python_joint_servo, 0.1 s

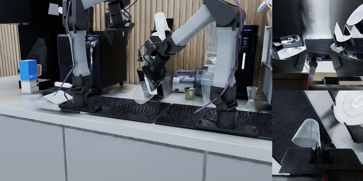R joints 67 89 53 -10 14 -2, 187 31 93, 47 53 -71, 84 -50 19, 8. L joints -15 85 107 -85 -8 -12, 275 252 305, 48 1 -88, -1 -100 -2, 87. Camera -831 -329 306, 90 39 -21, 40 -92 0
right.servo_j([1.175, 1.554, 0.918, -0.178, 0.237, -0.030])
right.gripper.move(0.008)
left.servo_j([-0.259, 1.475, 1.869, -1.479, -0.133, -0.216])
left.gripper.move(0.087)

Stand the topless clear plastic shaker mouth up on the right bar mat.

right.servo_j([1.105, 1.469, 0.966, -0.450, 0.137, -0.097])
right.gripper.move(0.000)
